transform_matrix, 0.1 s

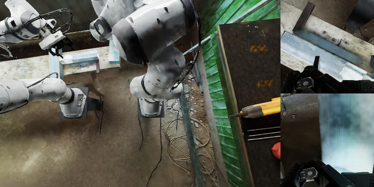R 404 -40 123, 0 -3 -100, 3 100 -3, 77. L 283 278 147, -31 -22 -93, -59 81 0, 87. Camera -113 -212 948, 14 0 -99, -1 -100 0
right matrix: -1.000 0.029 0.001 0.404 0.029 0.999 -0.029 -0.040 -0.002 -0.029 -1.000 0.123; gripper: 0.077
left matrix: -0.750 -0.587 -0.305 0.283 -0.544 0.810 -0.220 0.278 0.376 0.001 -0.927 0.147; gripper: 0.087

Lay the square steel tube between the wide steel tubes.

right matrix: -0.993 -0.122 -0.005 0.355 -0.122 0.993 -0.004 0.007 0.005 -0.003 -1.000 0.097; gripper: 0.037
left matrix: -0.750 -0.586 -0.306 0.283 -0.544 0.810 -0.219 0.278 0.376 0.002 -0.926 0.147
